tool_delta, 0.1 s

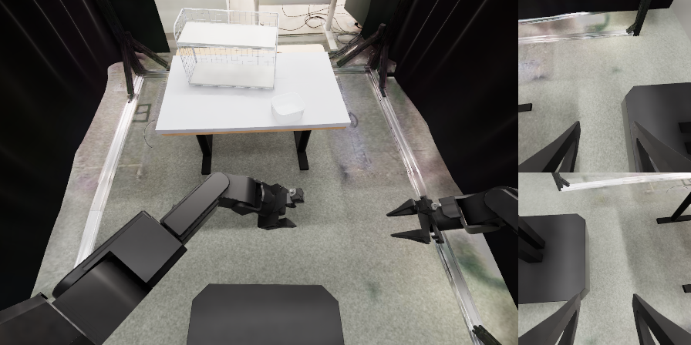R 351 587 185, -73 68 6, 8 0 100, 52. L 86 584 209, 73 68 -5, -8 1 -100, 51. Base. Camera 723, 0 86 50, 100 0 0

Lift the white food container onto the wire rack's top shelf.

R500500500500500500499 L500500500500500500501 B510503500
